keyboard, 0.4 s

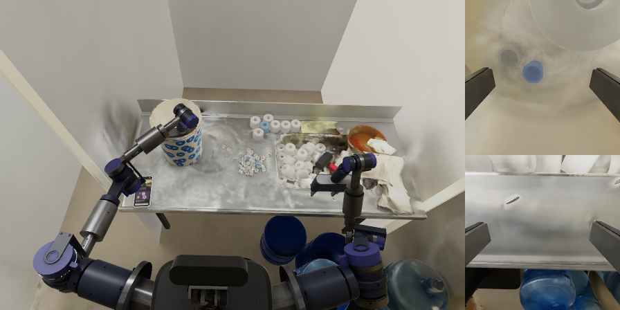R 439 1194 519, -1 100 5, 100 1 0, 90. L -228 1212 756, -7 100 -5, 96 8 26, 85. Camera 1377, 1 85 52, 100 -2 0

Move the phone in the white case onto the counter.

L> r18 w4 i1 z4
